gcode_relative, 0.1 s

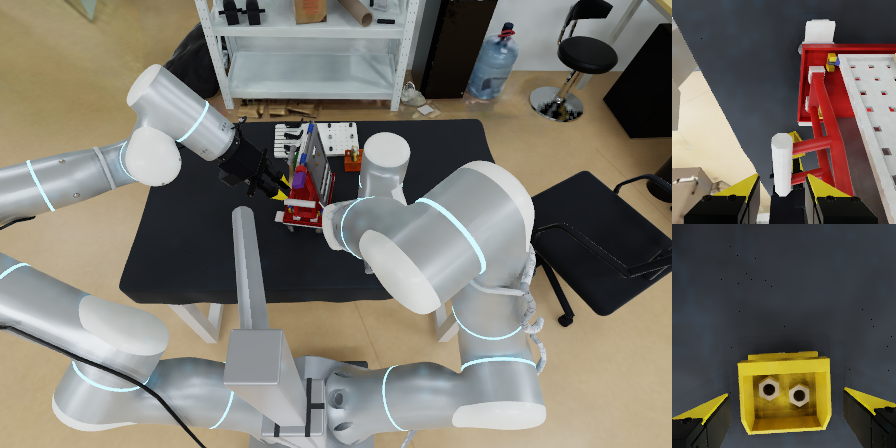R 435 -156 41, 1 0 -100, 33 -94 0, 72. L 452 81 240, -7 -63 -77, 99 -12 1, 28. Camera -115 -42 965, 55 -1 -84, 1 -100 2

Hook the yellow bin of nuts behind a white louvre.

T1 G91 G1 X-0.4 Y-0.2 Z-4.0
T2 G91 G1 X0.0 Y0.0 Z0.0 A0.0 B0.0 C0.0 S28.4
